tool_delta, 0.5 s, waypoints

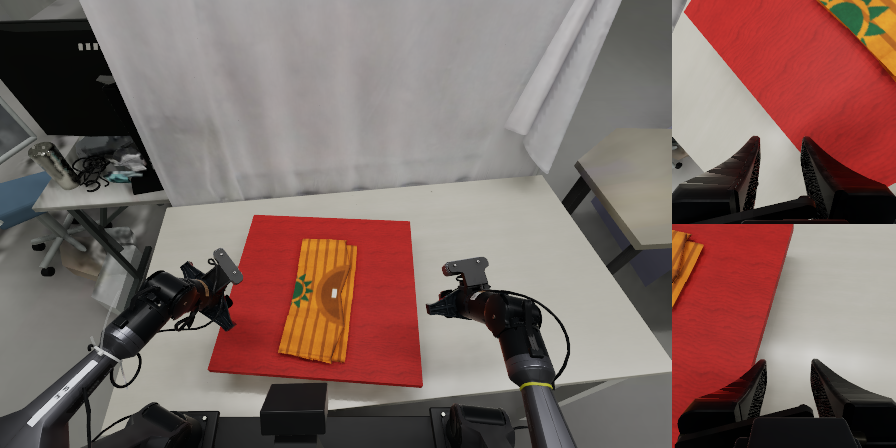R 238 683 337, -9 83 55, 99 0 17, 39. L -273 676 346, 2 89 45, 62 34 -71, 35. Camera 889, -2 78 63, 100 3 0

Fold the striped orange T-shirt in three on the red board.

R500500500500500501501 L468481497499511449501
